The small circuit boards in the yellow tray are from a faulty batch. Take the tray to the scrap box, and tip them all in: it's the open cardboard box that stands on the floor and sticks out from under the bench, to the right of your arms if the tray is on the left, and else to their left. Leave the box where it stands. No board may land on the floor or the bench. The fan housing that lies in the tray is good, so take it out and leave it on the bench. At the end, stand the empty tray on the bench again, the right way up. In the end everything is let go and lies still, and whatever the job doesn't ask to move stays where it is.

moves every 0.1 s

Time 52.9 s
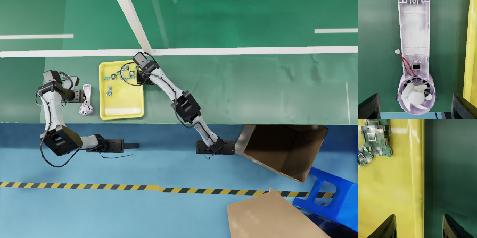C582 R429802336459591496591541505043 L347788313500600508600500498067

R483538494500499500494 L500497501
R488534496500500499494 L500497501
R493526500501501500493 L500498501
R495521503501501500495
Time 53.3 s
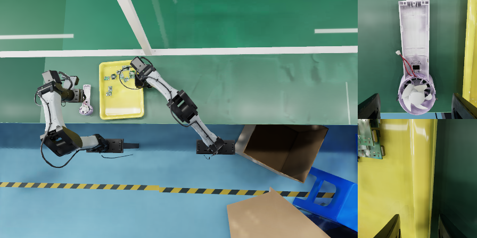C582 R425810334459591494591541506034 L347787314500600510600500498067

R497521502
R499524501
R500522500
R502524498
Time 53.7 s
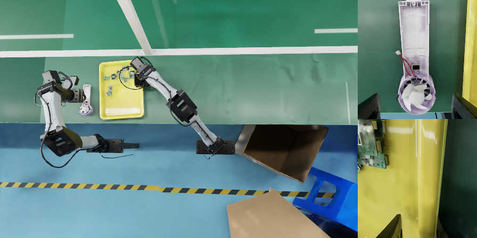C582 R423812336457590496590543506033 L347787314500600510600500498067

R504524497499501497468
R506524496498501496468
R506521496498501496488
R506517496499500497495
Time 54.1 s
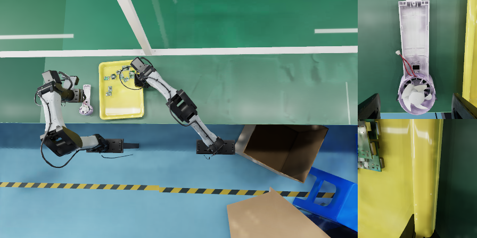C582 R423813336457590496590543506006 L347787314500600510600500498067

R506517496499500497495
R506517496499500497495
R512504497499501497495
R519491497499502498495
R536482496499504499495
R552473495499506500495
R570463493499509501495
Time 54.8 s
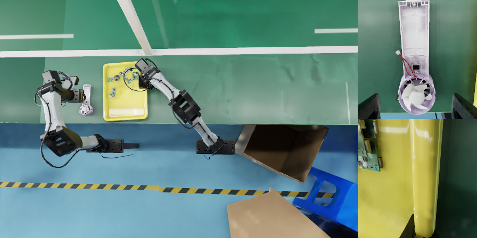C582 R432812333458591495591542503006 L347787314500600510600500498067

R579453495500512504495
R582451493502515505495
R577449492505515507495
R570451490507515508495
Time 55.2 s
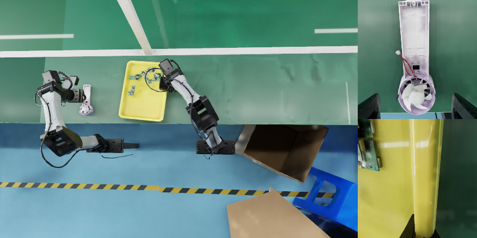C582 R462804327462592497591537485006 L347787314500600510600500498067

R567454488508515509495
R567460485509515508495
R569467482508516507495
R570472479507517507495
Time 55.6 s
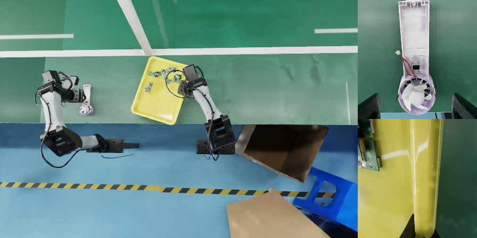C582 R487796320461592508586539468006 L347787314500600510600500498067

R570476477507518506495
R570480474507520506495
R569483472507522505495
R566485475506524505495
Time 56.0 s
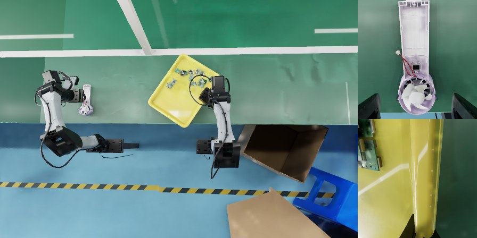C582 R515793310467592521573539445006 L347787314500600510600500498067

R563486478506525505495
R549488486506521505495
R537489491507516505495
R516490497507508505495
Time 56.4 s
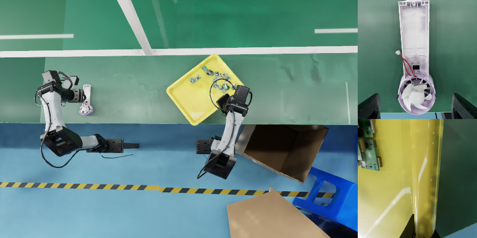C582 R535791304475592529554539425006 L347787314500600510600500498067

R504491500508502505495
R495491504508499504495
R492490505509497504495
R492490506509497504495
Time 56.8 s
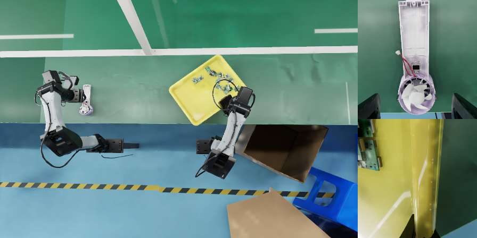C582 R536791303475592529553538424006 L347787314500600510600500498067

R492490506509498504495
R492491506509498504495
R492491506509498504495
R492491506509498504495
R492491506508498504495
R492491506508498504495
R492491506509498504495
R493491507509498504495
R493491507509498504495
R492491507509498504495
R492491507509498504495
R493491507509498504495
R493491507509498504495
R493491507509498504495
R493491507509498504495
R492491507509498504495
R493491507509498504495
R493491507508498504495
R493491507508498504495
R493491507508498504495
R493491507509498504495
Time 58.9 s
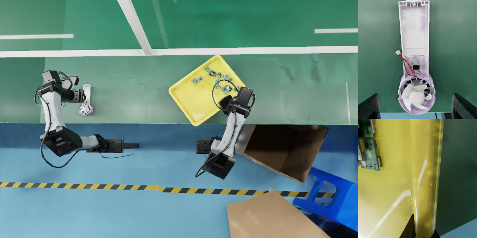C582 R536791303474592529553539425006 L347787314500600510600500498067

R493491507509499504495
R493491507508499504495
R495492506507499503495
R495493506507499503495
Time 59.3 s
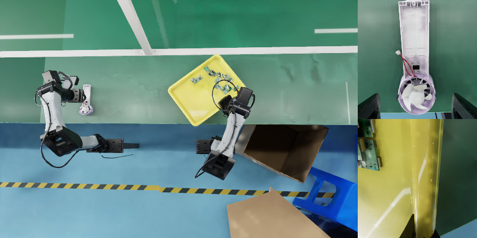C582 R535790303474592530553540425006 L347787314500600510600500498067

R495493506507499503495
R505492506507503503495
R515491505507507503495
R537489503507516502495
R553486502506521501495
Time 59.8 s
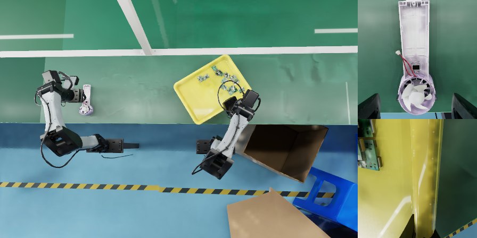C582 R543790301477591534543541419006 L347787314500600510600500498067

R569482499506525501495
R580478498507526500495
R583477490508523499495
R581478484507520498495
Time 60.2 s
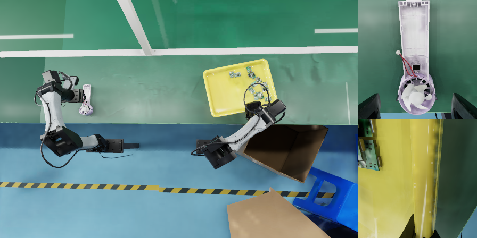C582 R570787296490591540513541410006 L347787314500600510600500498067

R575480473506516499495
R571482466506513499495
R565484455504511499495
R559485449503509499495
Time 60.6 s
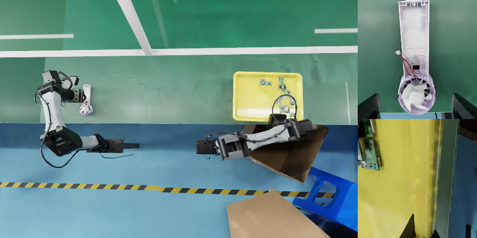C582 R596784280500592540493540409006 L347787314500600510600500498067

R548487441500506499495
R541489434498504499495
R529492426494502500495
R521495421491500502495
